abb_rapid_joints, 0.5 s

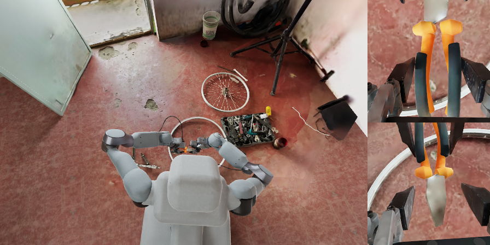R joints -37 54 -27 91 1 -27 -52, 359 2 161, -2 57 -82, 100 1 -2, 58. L joints -6 -49 87 -95 -40 27 20, 354 68 138, 0 -37 -93, -100 -1 0, 52. Camera -21 31 1557, 40 2 -92, 6 -100 0
T_ROB_R: MoveAbsJ [-37.4,54.5,-26.9,91.4,0.7,-27.0,-52.2], vmax, fine, tool0;
T_ROB_R: g_MoveTo 57.9;
T_ROB_L: MoveAbsJ [-6.2,-48.5,87.0,-95.0,-40.3,27.0,20.4], vmax, fine, tool0;
T_ROB_L: g_MoveTo 52.5;

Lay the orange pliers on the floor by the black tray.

T_ROB_R: MoveAbsJ [-37.6,55.7,-27.4,89.8,0.3,-26.3,-51.5], vmax, fine, tool0;
T_ROB_R: g_MoveTo 57.5;
T_ROB_L: g_MoveTo 11.2;
